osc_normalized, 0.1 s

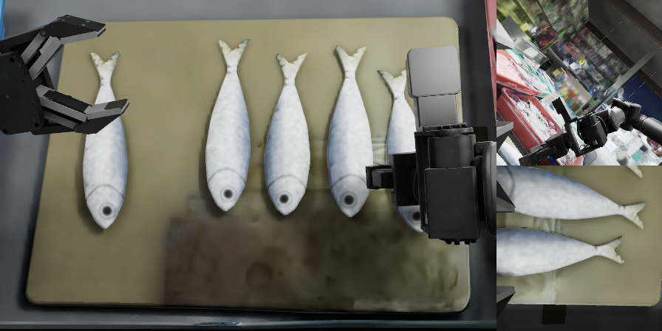R 384 -115 861, 33 3 -94, 8 -100 0, 73. L 433 203 1050, 13 -99 10, -72 -17 -68, 73. Camera 153 -2 1624, 30 11 -95, 3 -99 -10

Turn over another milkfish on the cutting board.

[0.002, -0.002, 0.003, 0.000, 0.000, 0.000, -0.37, 0.001, 0.001, 0.003, 0.000, 0.000, 0.000, -0.37]
